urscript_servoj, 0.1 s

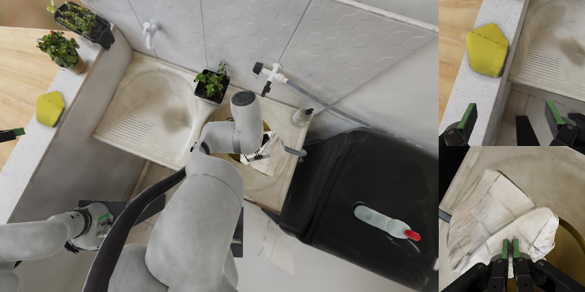R joints -65 -12 49 -147 -14 128 160, 353 -476 157, -27 -27 -92, -28 94 -19, 9. L joints 5 -62 5 -160 1 126 12, 351 359 395, 48 0 -88, -1 -100 -1, 91. Camera 232 -336 929, 16 3 -99, 4 -100 -2
servoj([-1.1258, -0.2018, 0.8510, -2.5662, -0.2425, 2.2254, 2.7843]) # right
rq_move(230) # right
servoj([0.0948, -1.0826, 0.0934, -2.7894, 0.0115, 2.2064, 0.2025]) # left
rq_move(0) # left

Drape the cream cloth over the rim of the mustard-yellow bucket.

servoj([-1.1258, -0.2003, 0.8510, -2.5650, -0.2424, 2.2254, 2.7840]) # right
rq_move(249) # right
